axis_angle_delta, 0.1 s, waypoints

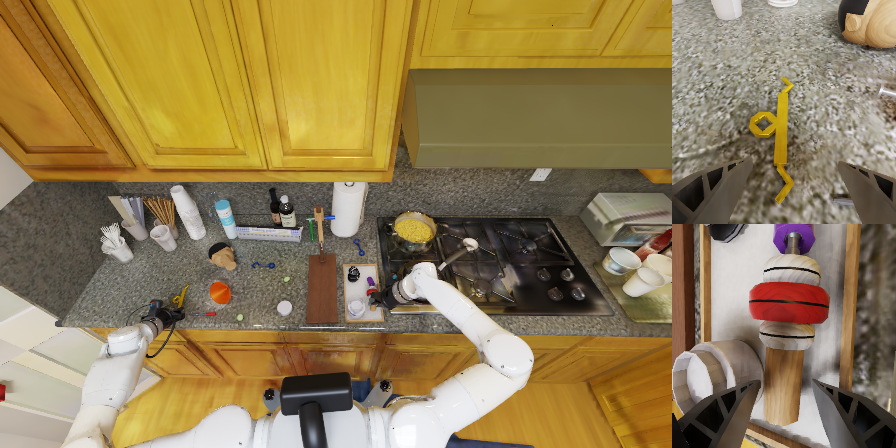R 448 -212 30, 16 49 -85, -3 -86 -50, 36. L 473 572 53, 74 -1 -67, 0 -100 1, 59. Camera -87 -37 1111, 67 -4 -74, -6 -100 -1

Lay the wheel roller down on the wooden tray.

right position: 0.0 -0.2 -0.1; rotation: -0.21 -0.95 0.24 0.3
left position: -0.1 1.2 -1.0; rotation: 0.39 0.18 0.90 0.6; gripper: 6.0
